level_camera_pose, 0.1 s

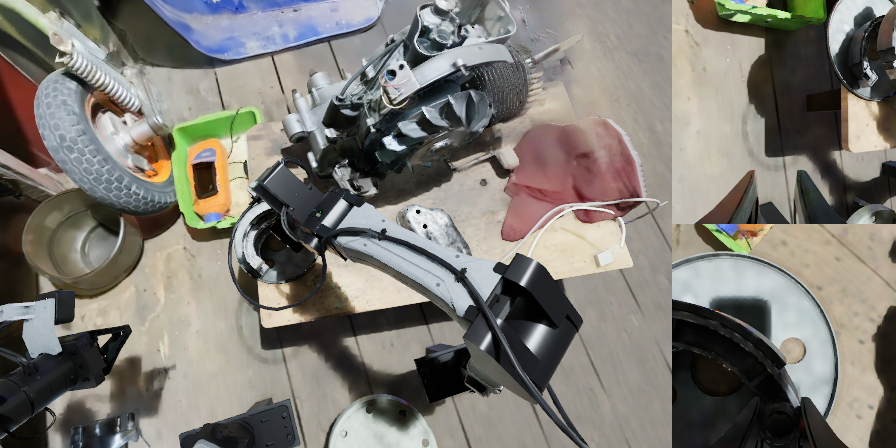R -85 667 198, -32 90 29, 63 -2 78, 20. L -336 576 -12, 27 83 49, 91 -38 14, 20. Camera 750, 0 96 27, 100 0 0
R479667300468590529563498578020 L416644247527583549591462514020

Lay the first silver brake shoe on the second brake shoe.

R478672298467591525562501579013
